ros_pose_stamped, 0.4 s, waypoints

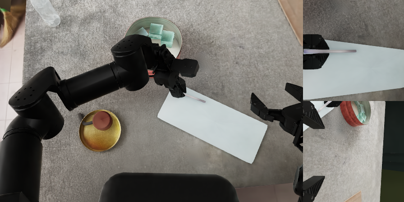R 372 -336 157, 77 23 -60, 28 -96 -1, 108. L 402 -86 23, -15 -40 -91, -93 37 -1, 9. Camera 143 1 854, 26 3 -96, 1 -100 -3
right_pose: {position: {x: 0.3725, y: -0.3356, z: 0.1571}, orientation: {x: -0.885, y: -0.126, z: -0.443, w: 0.068}}
right_gripper: {position: 0.1078}
left_pose: {position: {x: 0.4022, y: -0.0856, z: 0.0232}, orientation: {x: 0.545, y: -0.810, z: 0.126, w: 0.177}}
left_gripper: {position: 0.0095}

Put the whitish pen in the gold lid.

left_pose: {position: {x: 0.3980, y: -0.0780, z: 0.0414}, orientation: {x: 0.546, y: -0.810, z: 0.120, w: 0.178}}
left_gripper: {position: 0.0005}
